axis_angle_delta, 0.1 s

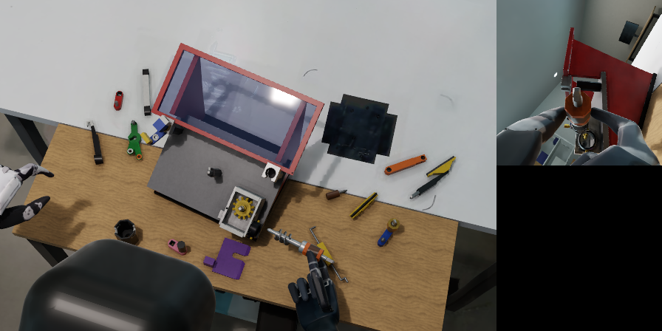R 379 -138 103, 77 54 34, 47 -12 -87, 22, tips 2 90 168, 1 135 181, -12 97 120, -32 101 120, -51 103 119. L 311 325 215, 53 -51 -68, 81 8 58, 34, tips -13 107 156, -14 163 162, 5 116 106, 20 117 104, 41 119 105. Camera -16 -147 1315, 39 13 -91, 31 -95 0

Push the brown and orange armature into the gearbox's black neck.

right position: -0.1 1.0 -1.9; rotation: 0.73 0.68 0.06 4.8; gripper: 0.0; index: 0.0 0.0 0.0
left position: 0.0 0.0 0.0; gripper: 4.0; thumb: 0.0 0.0 0.0; index: 0.0 0.0 0.0
